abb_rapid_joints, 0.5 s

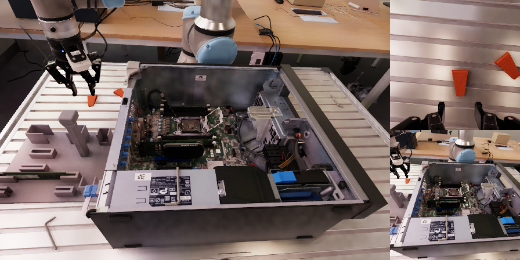R joints 12 -88 132 -134 -90 -83, 212 -359 66, 1 0 -100, -9 100 0, 45. Camera 767 -94 484, -68 10 -73, 7 99 7
MoveAbsJ [11.8,-88.3,132.4,-133.9,-89.7,-83.0], vmax, fine, tool0;
g_MoveTo 44.8;

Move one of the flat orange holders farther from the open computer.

MoveAbsJ [6.7,-84.5,137.1,-142.0,-90.1,-89.1], vmax, fine, tool0;
g_MoveTo 44.2;
